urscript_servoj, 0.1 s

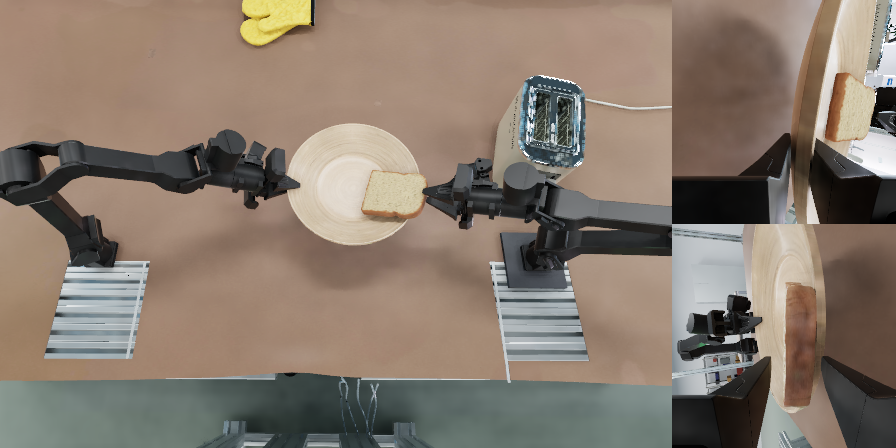R joints 70 44 19 5 -3 87, 90 -236 176, 26 90 -35, -7 -35 -94, 35. L joints -70 99 55 14 14 -83, 130 58 134, 7 -87 -49, 5 -48 87, 6. Camera -274 -25 946, 36 -1 -93, 1 -100 2
servoj([1.2289, 0.7743, 0.3279, 0.0874, -0.0584, 1.5190]) # right
rq_move(152) # right
servoj([-1.2134, 1.7319, 0.9587, 0.2495, 0.2433, -1.4401]) # left
rq_move(237) # left

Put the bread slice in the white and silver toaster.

servoj([1.2304, 0.8046, 0.3269, 0.1204, -0.0583, 1.5198]) # right
rq_move(150) # right
rq_move(255) # left
